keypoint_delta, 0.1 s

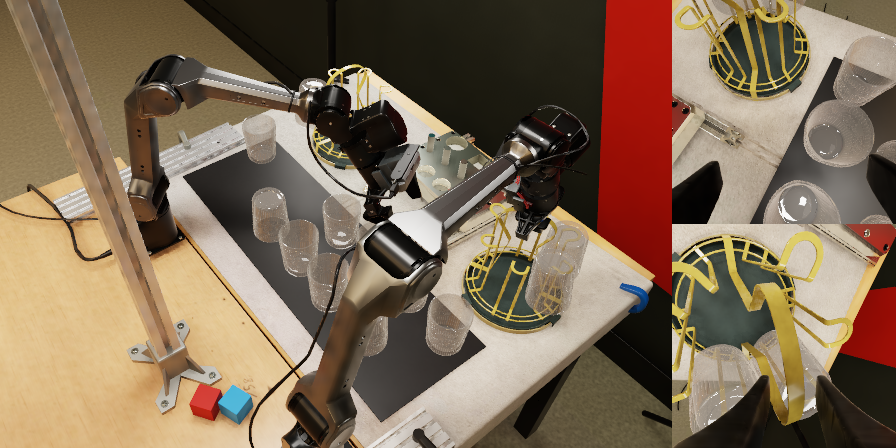R 358 757 712, 31 91 26, 49 -39 78, 32. L 127 786 757, 54 81 -24, -41 0 -91, 99. Camera 969, 0 74 68, 100 0 0

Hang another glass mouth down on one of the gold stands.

R495484495499502496502498504 L517532446480504492501505492
